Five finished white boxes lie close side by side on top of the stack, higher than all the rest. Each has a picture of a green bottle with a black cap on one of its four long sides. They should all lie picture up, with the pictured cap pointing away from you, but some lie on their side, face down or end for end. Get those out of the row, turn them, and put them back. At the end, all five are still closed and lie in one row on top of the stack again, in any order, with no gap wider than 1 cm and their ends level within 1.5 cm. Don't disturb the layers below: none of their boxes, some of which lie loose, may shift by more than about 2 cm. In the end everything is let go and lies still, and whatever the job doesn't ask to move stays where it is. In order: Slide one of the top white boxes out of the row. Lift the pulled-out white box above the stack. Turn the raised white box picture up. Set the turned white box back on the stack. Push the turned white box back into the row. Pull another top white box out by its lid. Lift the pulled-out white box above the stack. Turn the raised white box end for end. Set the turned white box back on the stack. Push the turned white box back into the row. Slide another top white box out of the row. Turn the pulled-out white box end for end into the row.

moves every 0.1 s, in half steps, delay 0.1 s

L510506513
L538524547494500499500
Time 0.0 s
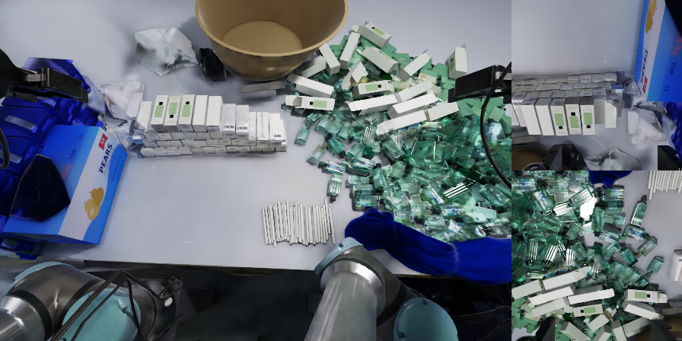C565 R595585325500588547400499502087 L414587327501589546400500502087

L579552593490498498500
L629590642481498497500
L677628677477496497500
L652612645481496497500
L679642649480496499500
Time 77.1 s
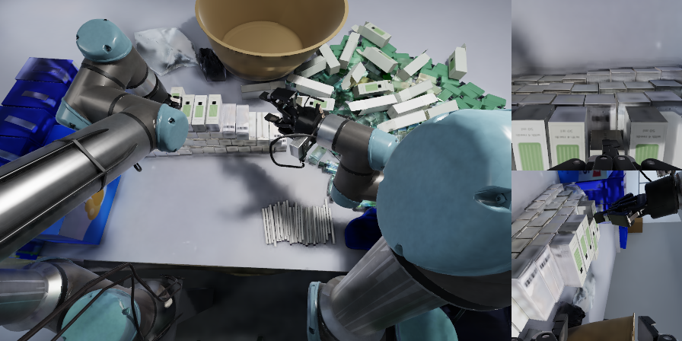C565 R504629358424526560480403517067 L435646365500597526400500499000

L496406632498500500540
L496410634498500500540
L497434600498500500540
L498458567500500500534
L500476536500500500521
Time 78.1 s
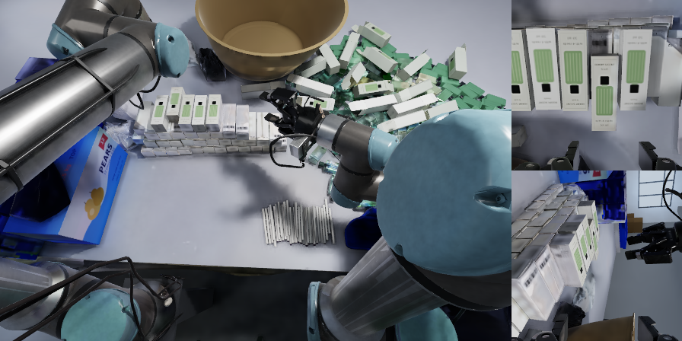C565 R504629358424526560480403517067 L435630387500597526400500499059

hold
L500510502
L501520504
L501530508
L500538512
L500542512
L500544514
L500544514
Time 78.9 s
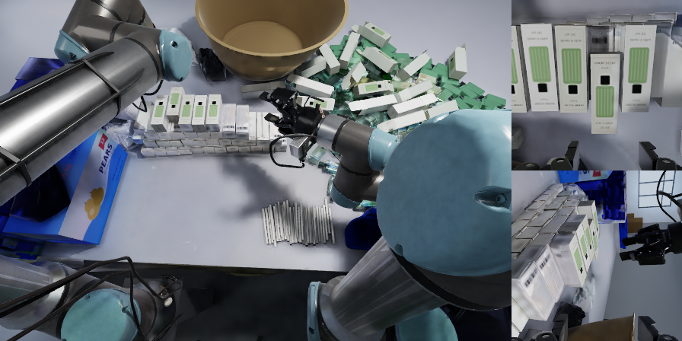C565 R504629358424526560480403517067 L435633388500597526400500499059

L500544514
L500544514
L500544514
L500544514
L500544514
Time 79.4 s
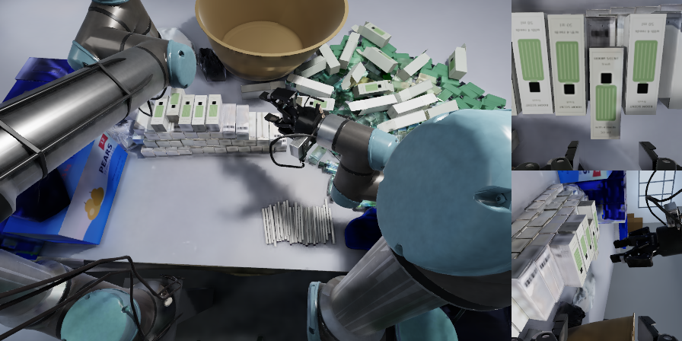C565 R504629358424526560480403517067 L435640390500597526400500499059

L500546512
L500546510
L501546508
L501546508
L501546506
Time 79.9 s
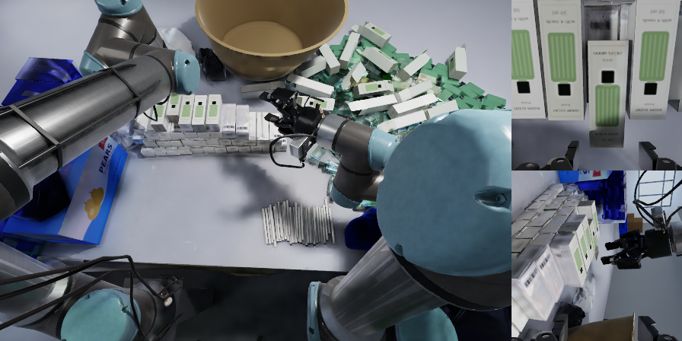C565 R504629358424526560480403517067 L435647392500597526400500499059

L501546504
L500546502
L500546500
L500536500
L500526500
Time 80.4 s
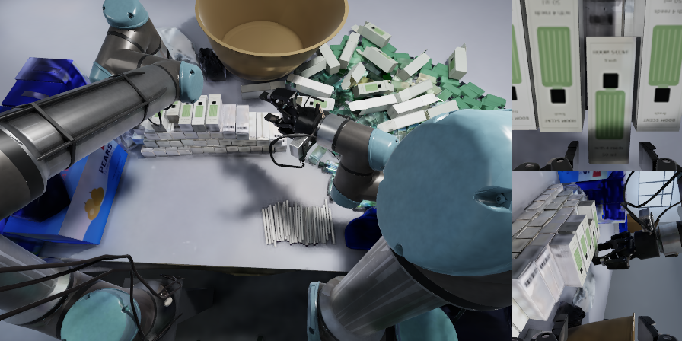C565 R504629358424526560480403517067 L435654393500597526400500499059

L500516500500498500460
L500510500500498500460
L500504500500498500460
hold
L500498500500500500460
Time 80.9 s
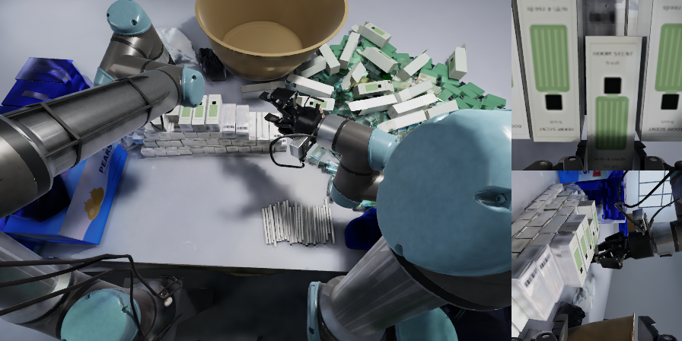C565 R504629358424526560480403517067 L435656393500597526400500498041

L500498500500500500461
L500498500500500500461
L500498500500500500461
L500468500
L500438500
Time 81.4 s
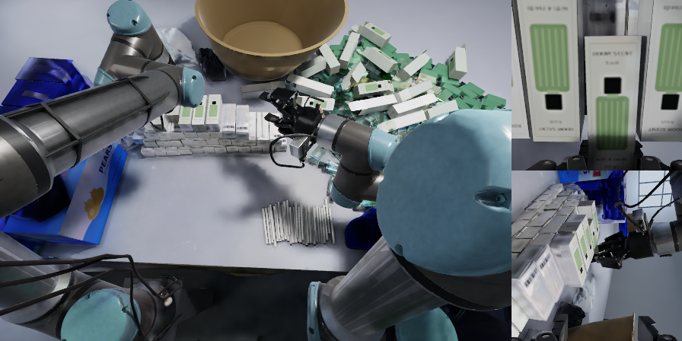C565 R504629358424526560480403517067 L435656393500597526400500498038

L500408500
L500388502
L500408502
L500434500
L500460500
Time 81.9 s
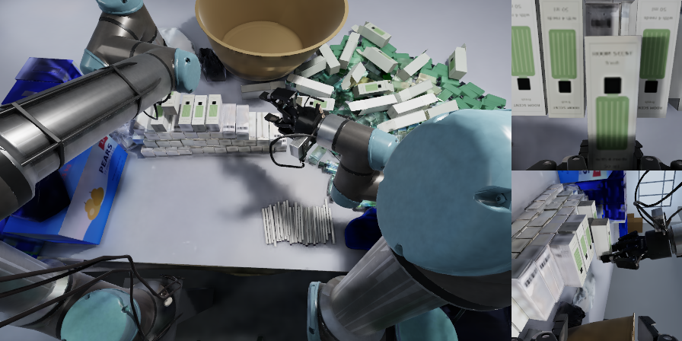C565 R504629358424526560480403517067 L435646393499597525400500498038

L500478500
L500488502
L500492502
L500496502
hold
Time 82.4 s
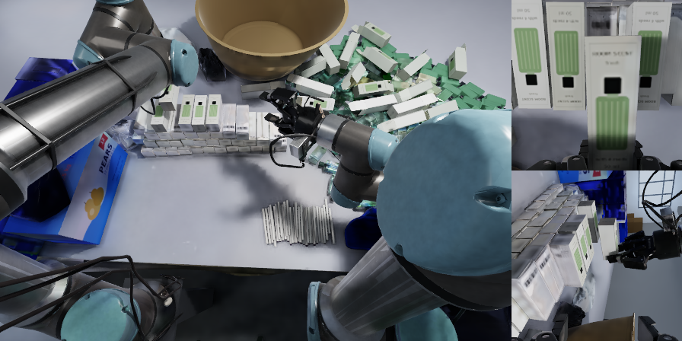C565 R504629358424526560480403517067 L435642393499597526400500498038

hold
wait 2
L501502492500484500490
L500502486500468500490
L499502478500452500490
L500504472498442500490
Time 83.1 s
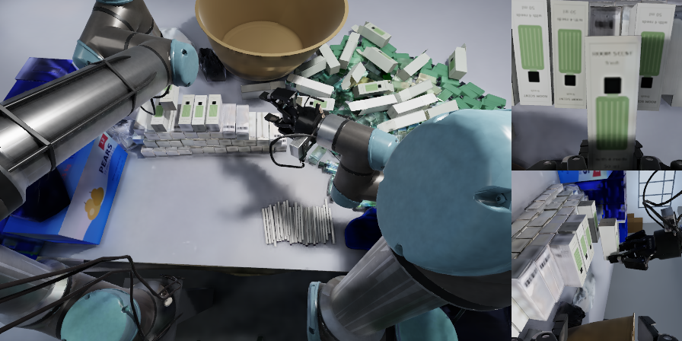C565 R504629358424526560480403517067 L435641393498597526400500493038

L499504470498438500490
L499504468498434500490
L499504468500434500490
L499504466500432502490
L499504466500432502490
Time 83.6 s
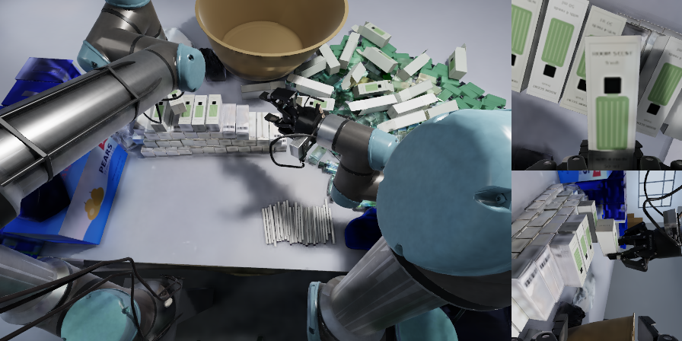C565 R504629358424526560480403517067 L435641388490597524408500461038

L499504466500432502490
L499504466500432500490
L499504466500432500490
L499504466500432500490
L499502468498432500490
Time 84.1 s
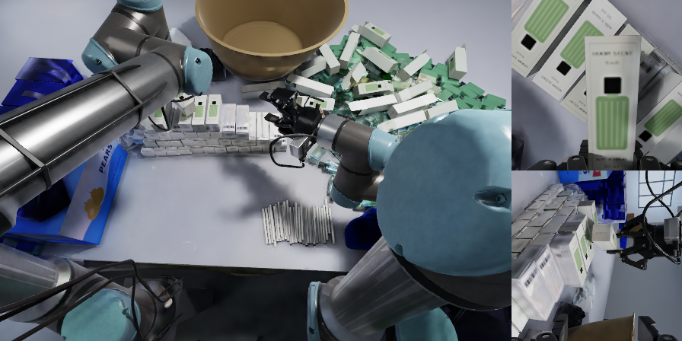C565 R504629358424526560480403517067 L434642384482597519427500431038

L501500467500432502490
L501500467500432502490
L501502467500432502490
L501502467500432500490
L499502468500432500490
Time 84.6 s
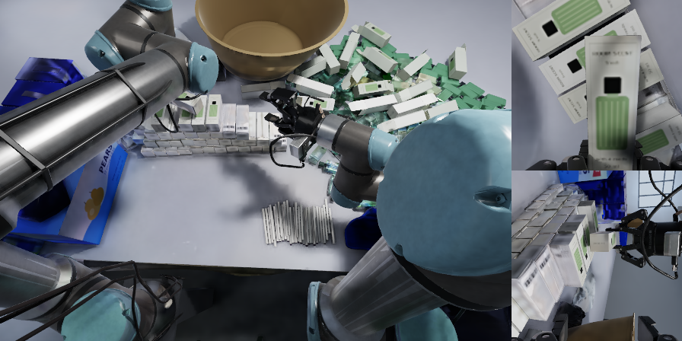C565 R504629358424526560480403517067 L434642379477597512456500410038

L499502468498432500490
L501504467498432500490
L501504467498432500490
L501504467498432502490
L501504467498432502490
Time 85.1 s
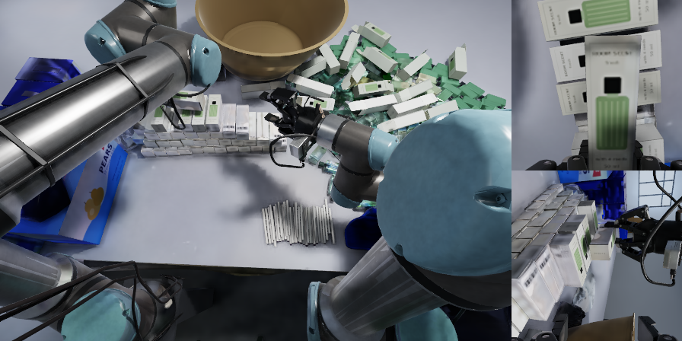C565 R504629358424526560480403517067 L434642374474597503490500401038

L503504467500432502490
L503504467500434500490
L503504467500432500490
L501504467498432500490
L499504468498432500490
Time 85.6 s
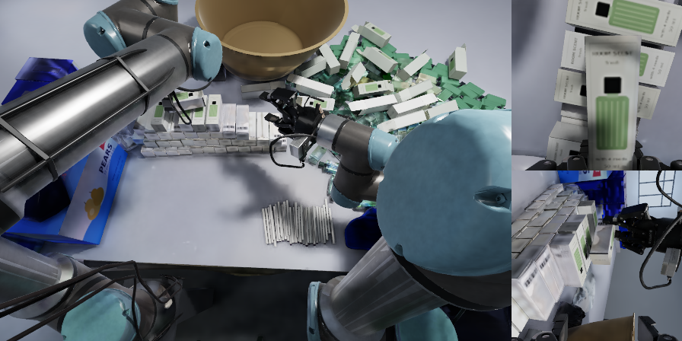C565 R504629358424526560480403517067 L435642369475597494525500403038

L499504468498432500490
L501504467498432500490
L501504467498432500490
L501504467498432500490
L501504467498432500490
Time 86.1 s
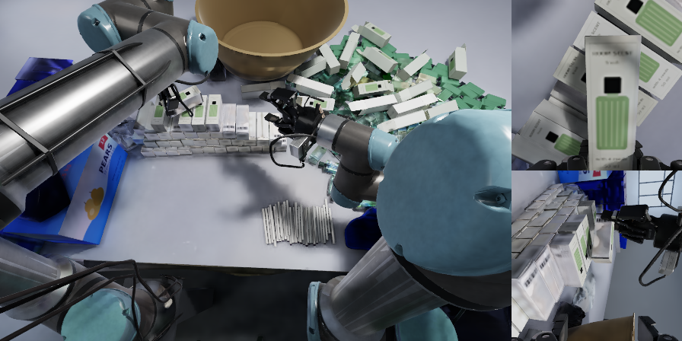C565 R504629358424526560480403517067 L435642365479597485557500418038

L501504467498432502490
L501504469498434502490
L500502476500448502490
L500502476500452500490
L501502478500454500490
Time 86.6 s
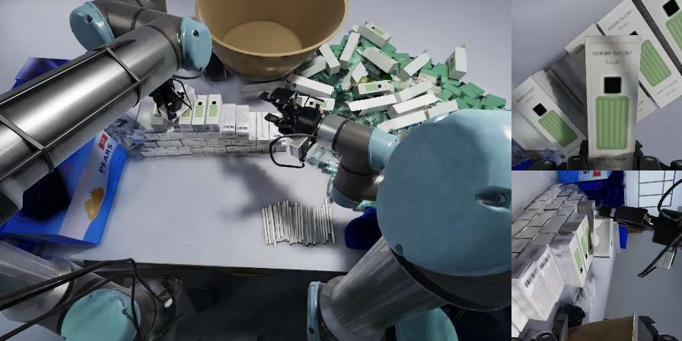C565 R504629358424526560480403517067 L435643360485596478581500441038

L501502478500458500490
L499502478498458500490
L499502480498460500490
L499502480498462500490
L499502482498466500490
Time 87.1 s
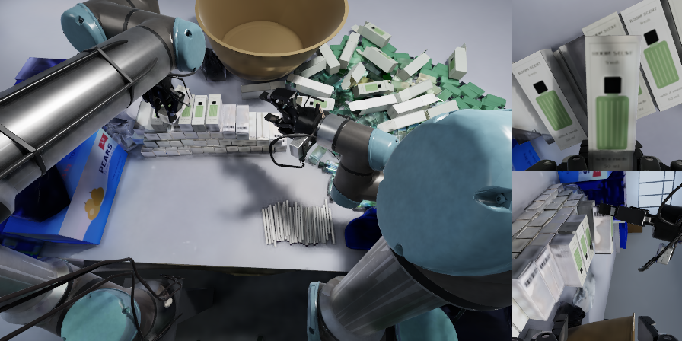C565 R504629358424526560480403517067 L435643357490597476592500461038

L499502482500468500490
L500502484500470500490
L500502486500474500490
L500502488500476500490
L500502488498478500490
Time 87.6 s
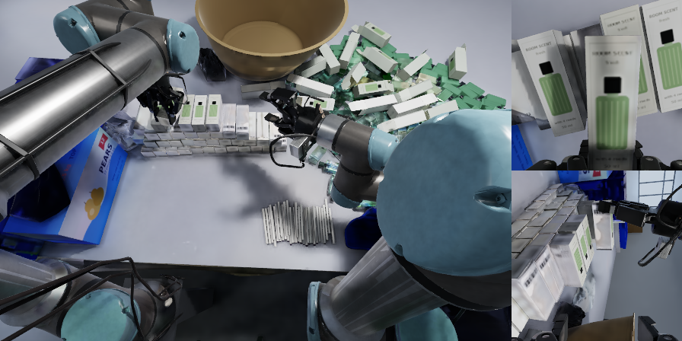C565 R504629358424526560480403517067 L435643355494596474597499475038

L500502490498480500490
L500502490498484500490
L500502490500484500490
L500502490500484500490
L498502490500482500490
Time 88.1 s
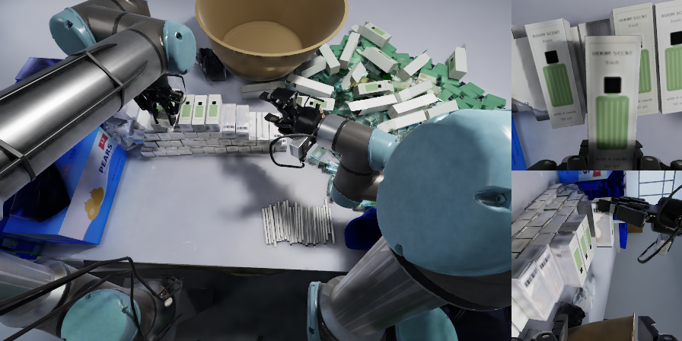C565 R504629358424526560480403517067 L435643354497596474599499485038

L498502490500482500490
L498502490498480500490
L500502490498480500490
L500502490498480500490
L501502492500484500490
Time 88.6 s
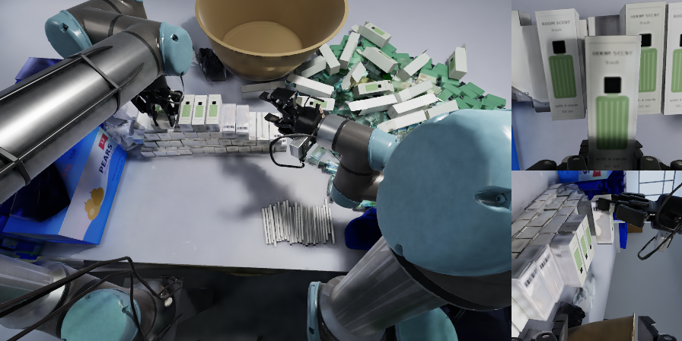C565 R504629358424526560480403517067 L435643353500596473600499495038

L499502494500490500490
L499502496500494500490
hold
hold
hold
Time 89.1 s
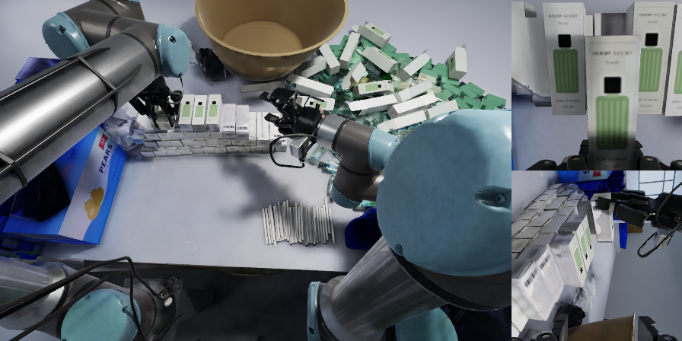C565 R504629358424526560480403517067 L435643352501596473600499501038

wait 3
L500510500
L500520498
L500530500
L500536500
L500540500
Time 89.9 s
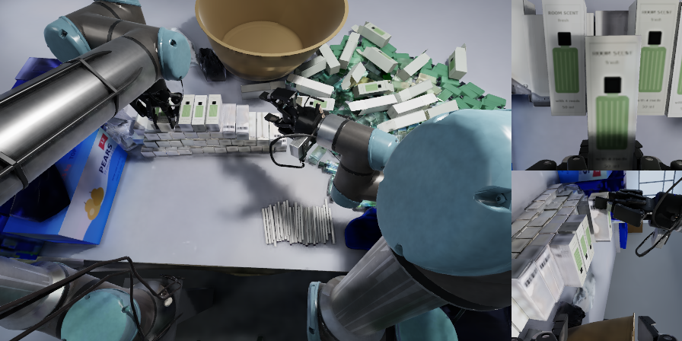C565 R504629358424526560480403517067 L435645352501596473600499501038

L500542500
L500544500
L500544500
L500544500
L500544500
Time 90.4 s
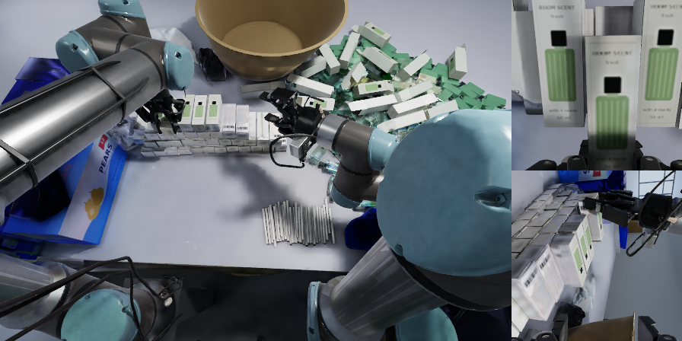C565 R504629358424526560480403517067 L435651352501596473600499501038

L500534500
L500524500
L500514500500500500514
L500508500500500500510
L500504502500500500510
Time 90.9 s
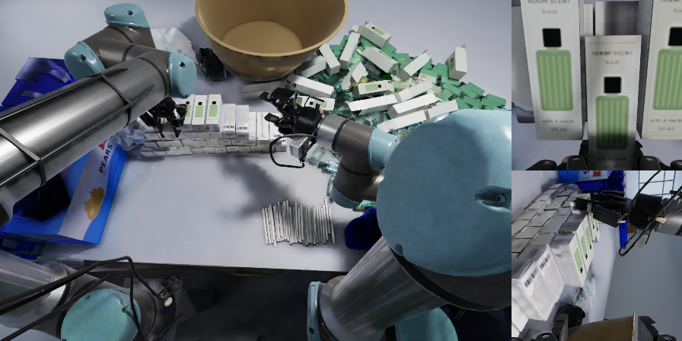C565 R504629358424526560480403517067 L435656351501596473600499501038

L500502502500500500510
L500500490500500500506
L501498480
L501496469
L502494463500500502500
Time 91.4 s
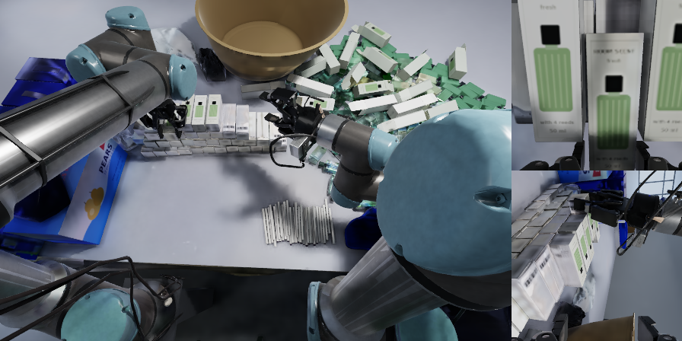C565 R504629358424526560480403517067 L435657351501596473600499501048

L504494459
L503494457
L503496467
L501496478
L502496488502500502469
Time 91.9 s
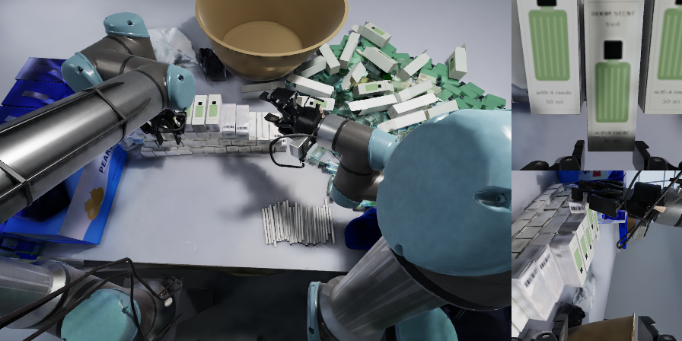C565 R504629358424526560480403517067 L435656345500596473600500501048

L501496494502500500469
L501496496502500500469
L500496498
L501496508502500500485
L501496520
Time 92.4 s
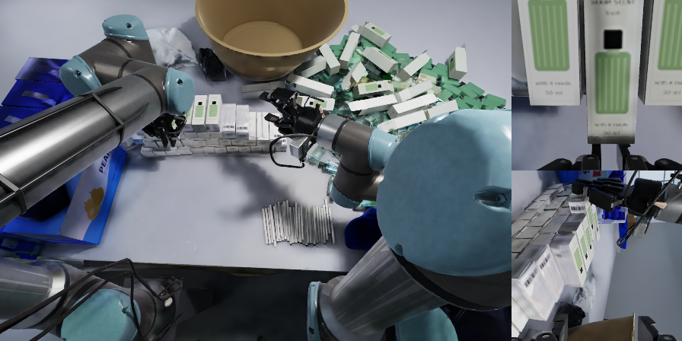C565 R504629358424526560480403517067 L435656344500597474600500501018

L501498530
L500498538
L498500541
L498500541
L498500543
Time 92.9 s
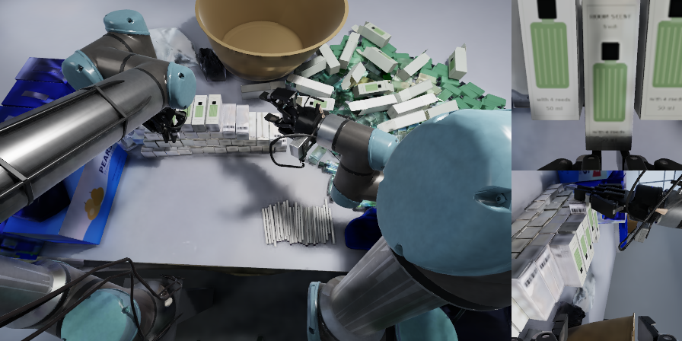C565 R504629358424526560480403517067 L436656348500597475600500501018

L497502543
L497502533
L497502523
L498502514
L499500508
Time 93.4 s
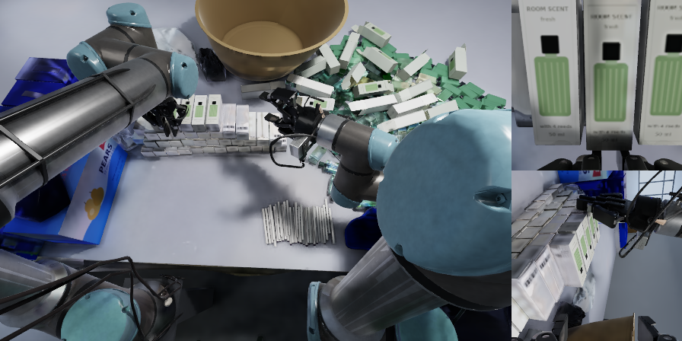C565 R504629358424526560480403517067 L436656353500597475600500501018

L499458494
L499416482
L511394492498500500512
L524386509500500500512
L541380532500500500529
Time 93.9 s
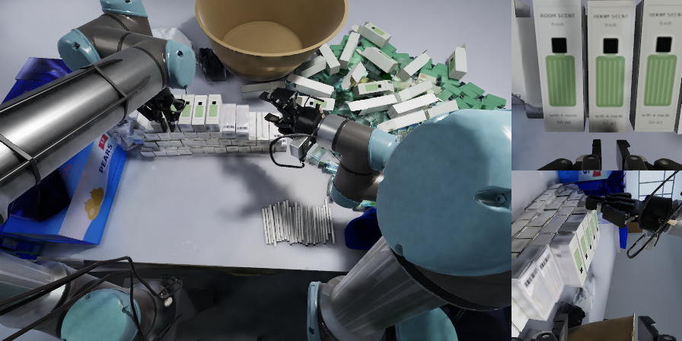C565 R504629358424526560480403517067 L436649353500597474600500501018

L557376552500500500529
L559380558500500500530
L560388560500500500529
L545418542500500500514
L531446528500500500512
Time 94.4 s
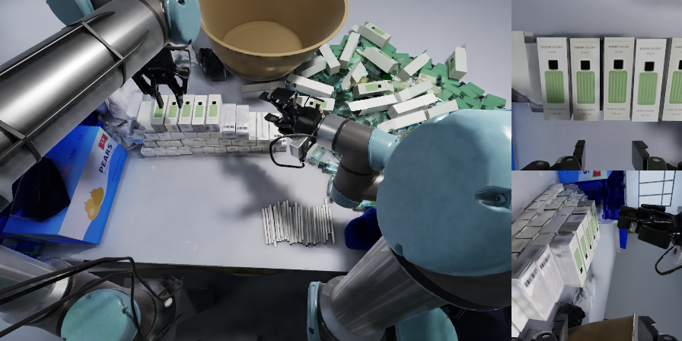C565 R504629358424526560480403517067 L443631360500597474600500501053

L518470513
L511484504
L506492499
L504496497
L504498497
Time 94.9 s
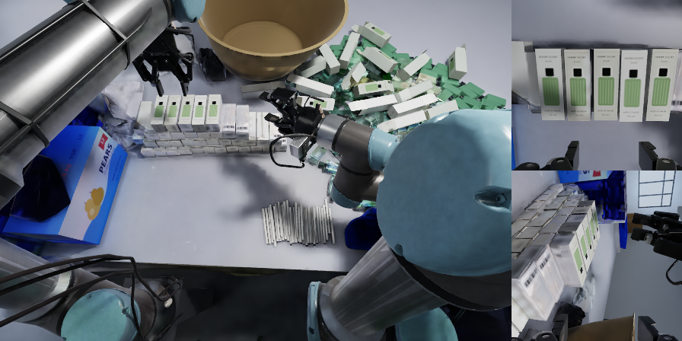C565 R504629358424526560480403517067 L445626363500597474600500501059

hold
hold
hold
hold
hold
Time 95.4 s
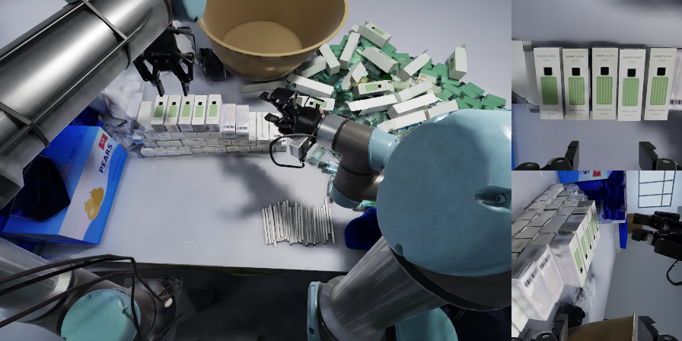C565 R504629358424526560480403517067 L446625363500597474600500501059

hold
hold
hold
hold
hold
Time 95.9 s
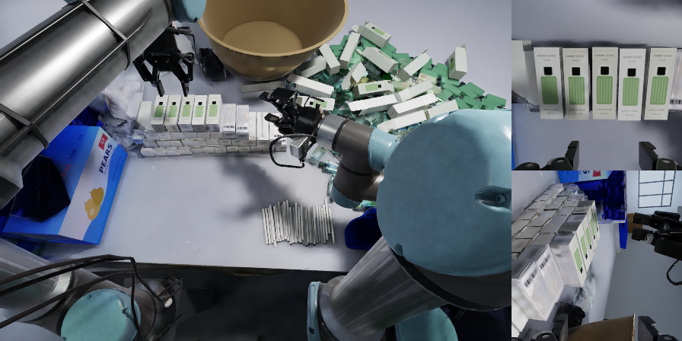C565 R504629358424526560480403517067 L446625363500597474600500501059

hold
hold
hold
hold
hold
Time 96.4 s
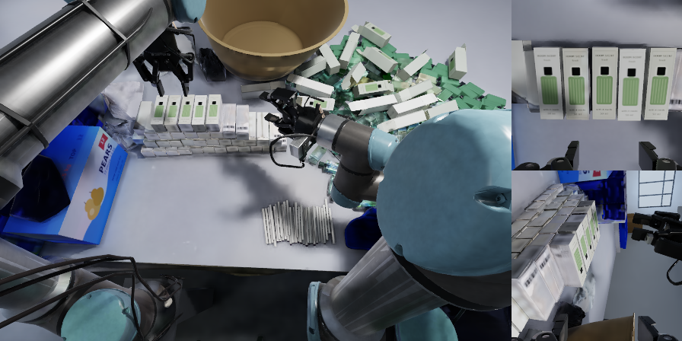C565 R504629358424526560480403517067 L446625363500597474600500501059

done
